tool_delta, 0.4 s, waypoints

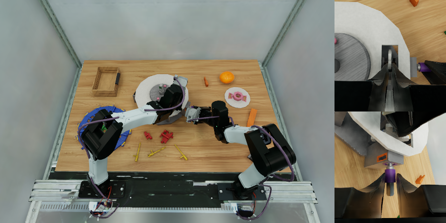R 120 862 514, -67 38 64, 26 -69 68, 20. L 45 829 550, 36 51 78, 91 -1 -41, 6. Camera 941, -2 86 50, 100 2 0

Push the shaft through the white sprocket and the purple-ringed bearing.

R504500505500500500480 L501500500500500500494
